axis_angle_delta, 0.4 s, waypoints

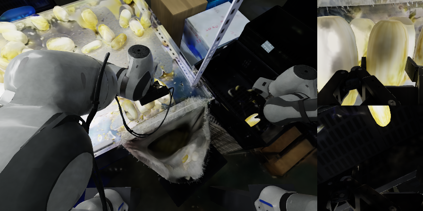R 429 -353 45, 0 -4 -100, -100 -9 0, 88. L 490 194 81, 0 0 -100, -43 90 0, 61. Camera 132 140 830, 38 -1 -92, -2 -100 0

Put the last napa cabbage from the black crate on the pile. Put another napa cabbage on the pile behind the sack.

right position: 0.3 -5.4 -5.4; rotation: 0.12 0.02 0.99 9.8; gripper: 8.7
left position: 0.1 0.5 5.8; rotation: -0.45 0.62 -0.65 0.2; gripper: 6.0
